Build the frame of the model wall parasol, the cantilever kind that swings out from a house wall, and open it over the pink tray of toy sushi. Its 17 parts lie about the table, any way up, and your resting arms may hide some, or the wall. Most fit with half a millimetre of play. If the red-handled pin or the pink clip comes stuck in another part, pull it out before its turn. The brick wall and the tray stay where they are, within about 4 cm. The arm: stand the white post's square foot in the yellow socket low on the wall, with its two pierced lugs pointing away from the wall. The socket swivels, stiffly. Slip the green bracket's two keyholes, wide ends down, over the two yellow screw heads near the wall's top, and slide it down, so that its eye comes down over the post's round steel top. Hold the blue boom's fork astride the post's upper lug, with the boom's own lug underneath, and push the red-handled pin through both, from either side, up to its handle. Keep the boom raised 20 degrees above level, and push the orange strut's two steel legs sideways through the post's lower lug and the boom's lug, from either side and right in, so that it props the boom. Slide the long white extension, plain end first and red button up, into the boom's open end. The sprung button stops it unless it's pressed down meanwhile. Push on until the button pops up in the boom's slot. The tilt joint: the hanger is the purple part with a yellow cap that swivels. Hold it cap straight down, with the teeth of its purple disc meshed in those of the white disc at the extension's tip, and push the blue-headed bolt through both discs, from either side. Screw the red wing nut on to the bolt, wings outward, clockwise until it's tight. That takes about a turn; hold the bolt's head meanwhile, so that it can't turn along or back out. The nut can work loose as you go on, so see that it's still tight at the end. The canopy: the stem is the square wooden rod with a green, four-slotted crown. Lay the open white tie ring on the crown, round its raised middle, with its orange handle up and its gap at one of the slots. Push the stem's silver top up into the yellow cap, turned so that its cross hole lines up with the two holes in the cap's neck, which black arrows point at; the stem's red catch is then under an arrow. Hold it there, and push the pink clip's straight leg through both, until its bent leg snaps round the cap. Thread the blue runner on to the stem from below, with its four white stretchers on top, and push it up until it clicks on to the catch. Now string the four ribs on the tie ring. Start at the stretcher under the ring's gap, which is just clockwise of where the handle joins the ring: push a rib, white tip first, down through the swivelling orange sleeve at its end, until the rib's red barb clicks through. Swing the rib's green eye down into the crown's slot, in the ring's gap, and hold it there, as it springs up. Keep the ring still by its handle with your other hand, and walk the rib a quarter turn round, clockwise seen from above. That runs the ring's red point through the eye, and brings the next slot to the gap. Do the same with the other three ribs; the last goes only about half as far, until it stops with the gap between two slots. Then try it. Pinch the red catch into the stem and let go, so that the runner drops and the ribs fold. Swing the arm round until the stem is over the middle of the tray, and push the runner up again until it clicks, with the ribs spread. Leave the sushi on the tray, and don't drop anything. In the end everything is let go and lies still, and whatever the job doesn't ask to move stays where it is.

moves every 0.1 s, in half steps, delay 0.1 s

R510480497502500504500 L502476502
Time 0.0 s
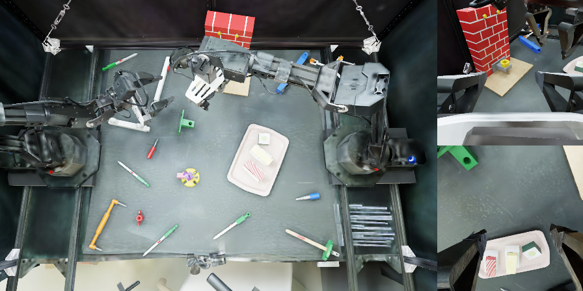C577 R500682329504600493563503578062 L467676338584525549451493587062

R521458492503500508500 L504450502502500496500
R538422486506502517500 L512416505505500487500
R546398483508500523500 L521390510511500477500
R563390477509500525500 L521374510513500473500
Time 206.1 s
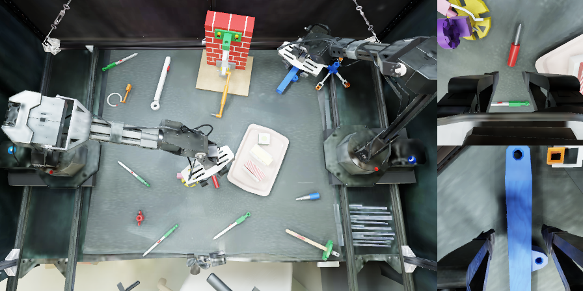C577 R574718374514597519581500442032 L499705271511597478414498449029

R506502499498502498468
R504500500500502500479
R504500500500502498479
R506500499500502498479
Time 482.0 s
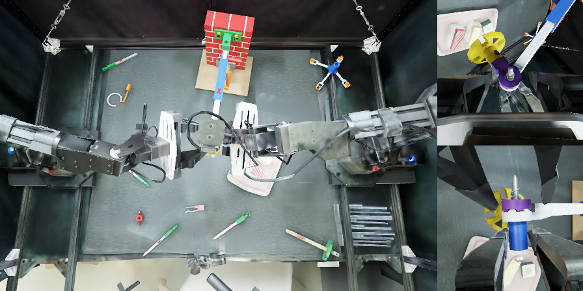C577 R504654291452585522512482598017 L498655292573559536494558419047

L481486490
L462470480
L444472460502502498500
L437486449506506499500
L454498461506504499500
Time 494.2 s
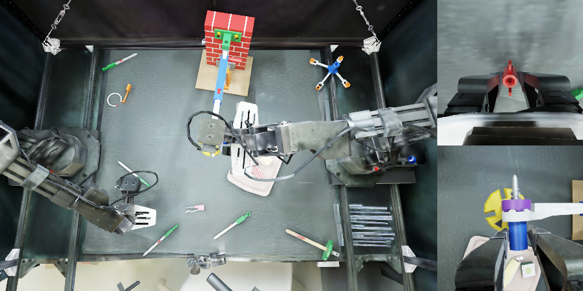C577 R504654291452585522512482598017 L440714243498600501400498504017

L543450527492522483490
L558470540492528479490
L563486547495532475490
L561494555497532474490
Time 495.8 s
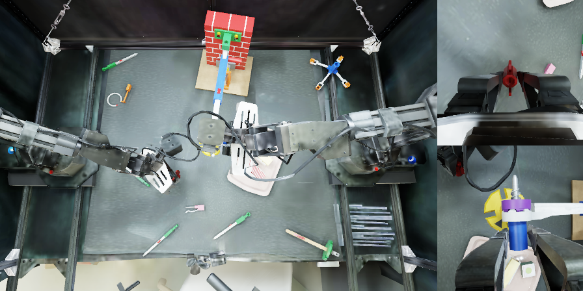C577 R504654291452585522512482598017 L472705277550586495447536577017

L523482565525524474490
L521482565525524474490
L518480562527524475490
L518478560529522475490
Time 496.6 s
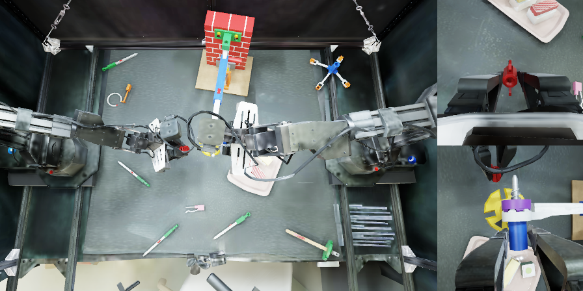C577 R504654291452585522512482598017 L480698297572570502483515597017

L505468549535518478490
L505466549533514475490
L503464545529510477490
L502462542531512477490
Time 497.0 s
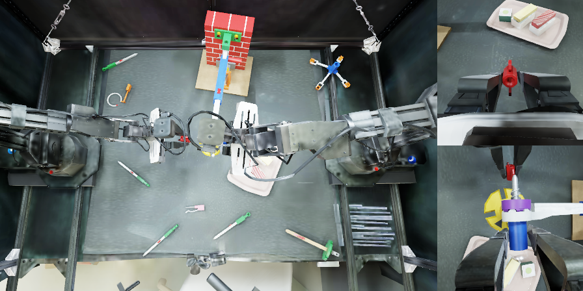C577 R504654291452585522512482598017 L481692304581559506497494600017

L500460538533514477490
L500456534535514478490
L497456528535514478490
L497452524535514478490
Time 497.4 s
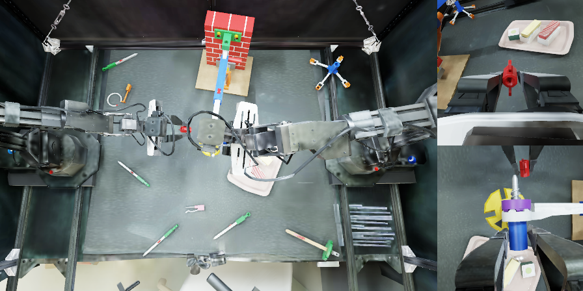C577 R504654291452585522512482598017 L482685309588546508505473596017

L498448516533516477490
L497446510533516477490
L496442498531516475490
L495438489529518473490
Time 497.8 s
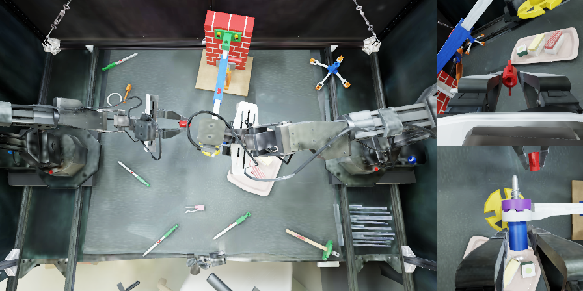C577 R504654291452585522512482598017 L482675310594532506511452587017

L496434479527518473490
L495434475527520473490
L493434469527520473490
L492436465527520473490
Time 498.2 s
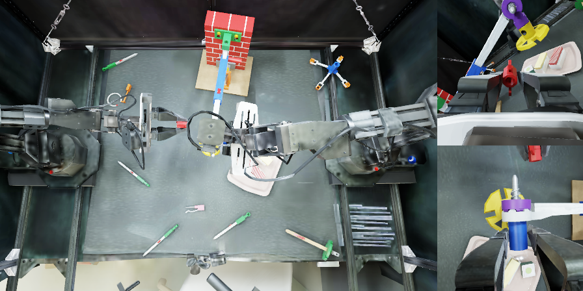C577 R504654291452585522512482598017 L482663304599516497513436576017

L495442467525518474490
L500450466521516476490
L507470477512510485490
L514484485505506492490
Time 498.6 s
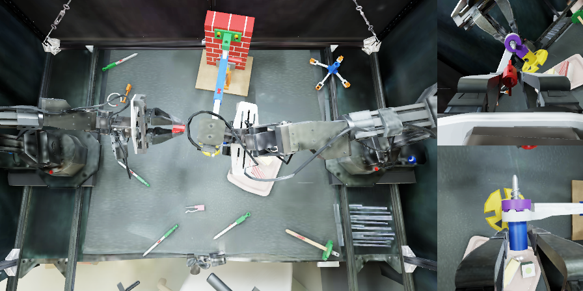C577 R504654291452585522512482598017 L482655299599504489510424564017

L519490492
L521492496
L521492494500502496490
L519494496
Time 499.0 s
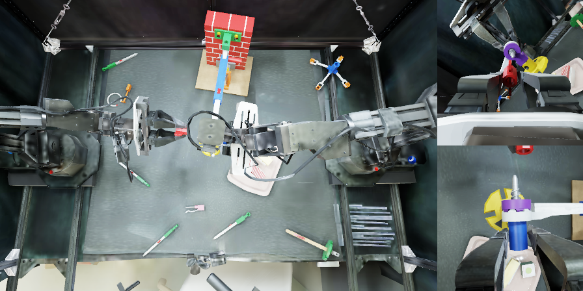C577 R504654291452585522512482598017 L485654298599504488511423563017

L516492500
L510490499
L506492501
L504494500
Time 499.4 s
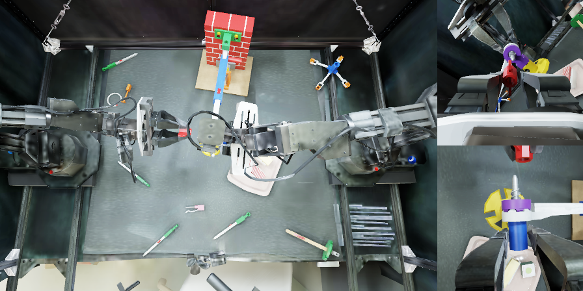C577 R504654291452585522512482598017 L486654297599503487511423563017

L504494500
L504494500
L504494500
L502494500
L504496502
L504494502
L504494500
L502494500
L502492500
L502494502
L502492502
L502494502
L502494502
L502494502
L504492502
L502494502
L502492502
L502492502
L502494500
L502494502
L502494502
L504496500
L502494502453498503490
L502494502409496508490
L504492504382494512490
L504492504380494511490
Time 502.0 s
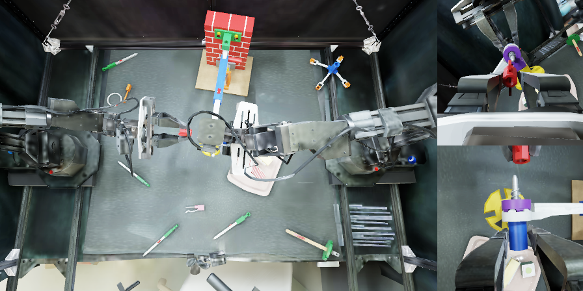C577 R504654291452585522512482598017 L486655296599504487514460590017

L501488506380494511490
L501488510380494511490
L503488512382494512490
L503488510382494512490
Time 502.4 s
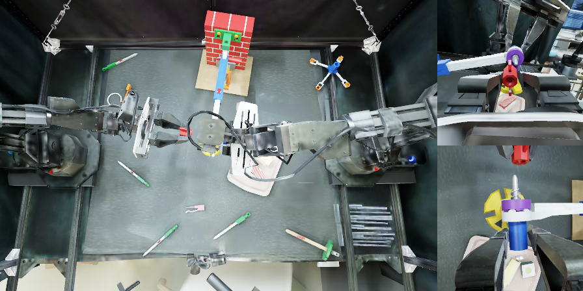C577 R504654291452585522512482598017 L486655296599504487511537592017

L503488510382494512490
L501494508382494514490
L501494508382494512490
L503494510384494512490
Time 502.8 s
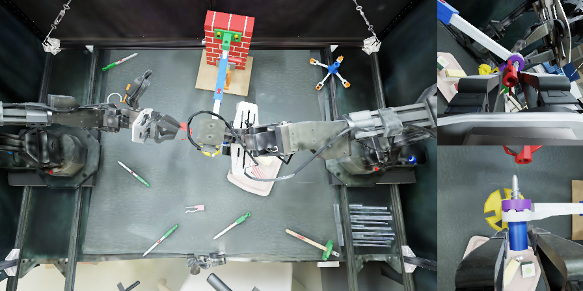C577 R504654291452585522512482598017 L486655296599504487501592539016

L503494510384494514490
L503494510382494514490
L503498510382494514490
L501498508382494514490
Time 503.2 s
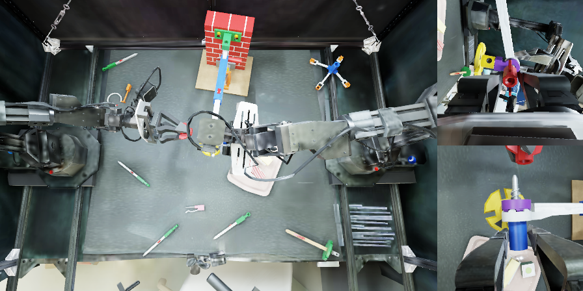C577 R504654291452585522512482598017 L487655295599504486491593464017

L499500510427496508490
L499500508470496503490
L499500508494498499490
L497504508
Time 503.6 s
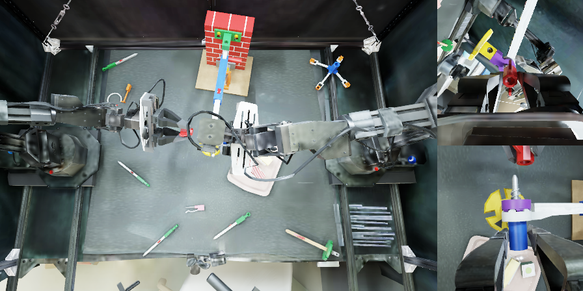C577 R504654291452585522512482598017 L487654296599504486488577437017

L497502506
L497504508
L499502508
L499502508
L497504508
L497504508
L497502508
L499504508
L499502508
L497504506
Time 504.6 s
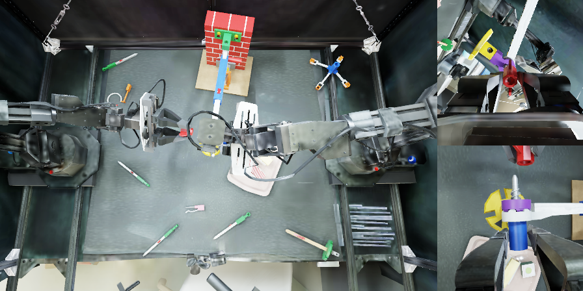C577 R504654291452585522512482598017 L487654296599504486488577437017

L497502506
L497502506
L497504506
L499502506
L497502506
L497504506
L497502506
L497502506
L499502506
L500502504
L498502504
L499502506
L500502504
L500498500
L502494498500498498490
L505490494
L505482488
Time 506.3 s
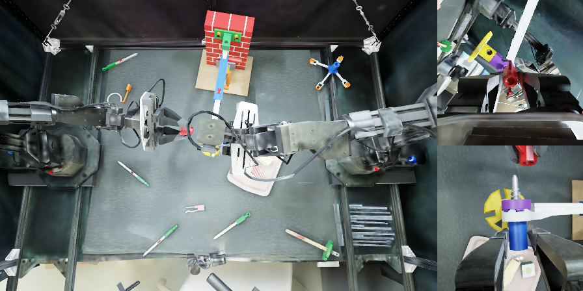C577 R504654291452585522512482598017 L487654296599504487489576436017

L505480488
L505482487
L508482485
L508482483
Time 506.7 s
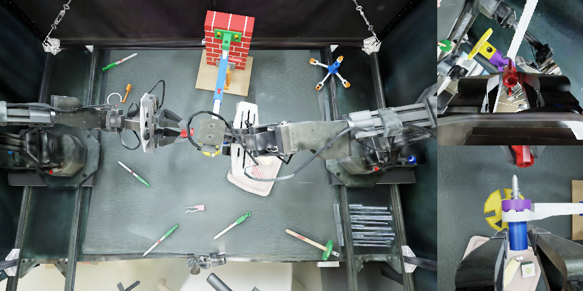C577 R504654291452585522512482598017 L488653295599504488489576436017

L507482487
L505486494
L502492498502500498490
L500498498504500500490
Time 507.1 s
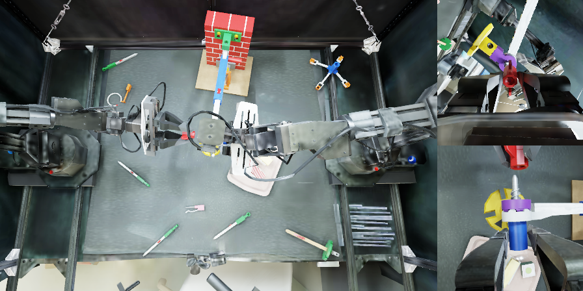C577 R504654291452585522512482598017 L488653293599504487488576436017

L500502498
hold
hold
L500498496
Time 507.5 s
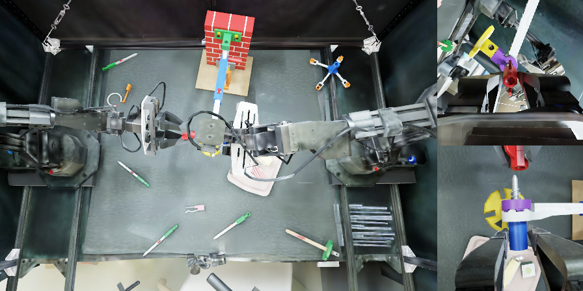C577 R504654291452585522512482598017 L488654294599505488488577437017

hold
hold
hold
hold
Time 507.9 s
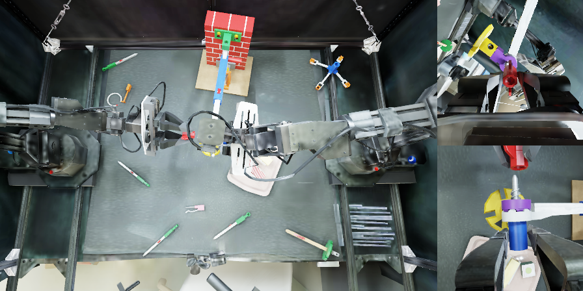C577 R504654291452585522512482598017 L488653293599505487488577437017

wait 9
L502500496500502502490
L505498488
L506494485500504502490
L505492487
